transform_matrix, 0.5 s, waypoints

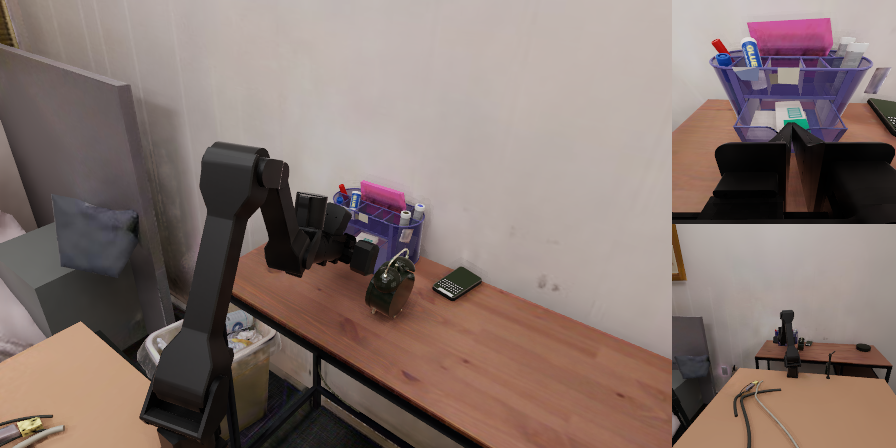R 507 113 57, 92 2 -39, 2 -100 1, 0. Camera -196 -361 604, 69 51 -51, 60 -80 2
matrix: 0.390 0.024 0.921 0.507 0.015 -1.000 0.019 0.113 0.921 0.007 -0.390 0.057; gripper: 0.000

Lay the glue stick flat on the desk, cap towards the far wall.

matrix: 0.444 0.235 0.864 0.525 0.111 -0.972 0.208 0.133 0.889 0.004 -0.458 0.137; gripper: 0.049
